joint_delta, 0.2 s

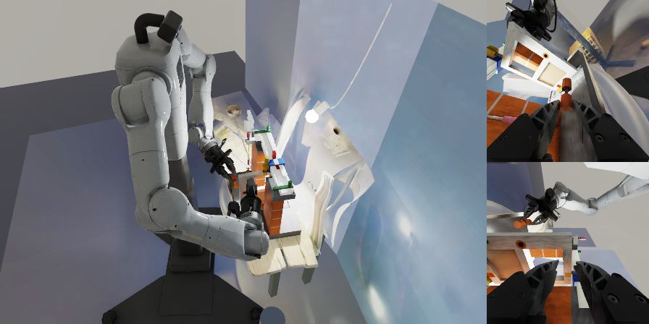R joints -73 -37 33 -70 -95 -46 -74, 302 -132 231, 3 100 0, 1 0 100, 32. L joints 64 -40 22 -93 16 4 45, 220 36 90, 61 -71 -36, -61 -12 -79, 19. Camera 272 -894 1058, -1 73 -69, 100 1 0

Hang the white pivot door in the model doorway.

R475506500500510536498507 L492499501474498517477481
